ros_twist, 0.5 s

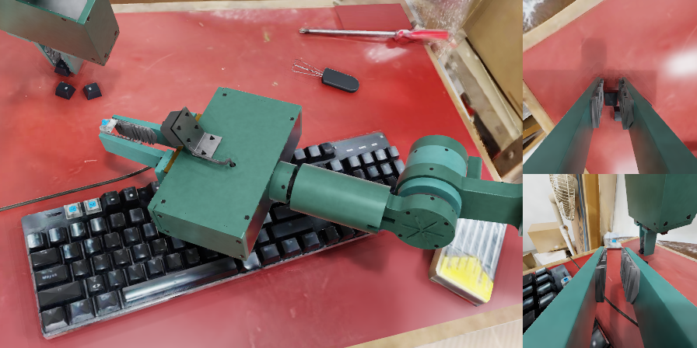R 444 137 81, 56 78 -27, 82 -58 0, 15. L 599 187 24, 26 -15 -95, -50 -87 0, 17. Camera 169 145 509, 43 -28 -86, -23 -95 19

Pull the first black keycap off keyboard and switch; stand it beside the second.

right_twist: {linear: {x: 0.000, y: 0.000, z: 0.000}, angular: {x: 0.00, y: 0.00, z: 0.00}}
right_gripper: {position: 0.007}
left_twist: {linear: {x: -0.001, y: 0.001, z: -0.017}, angular: {x: 0.00, y: 0.00, z: 0.00}}
left_gripper: {position: 0.004}
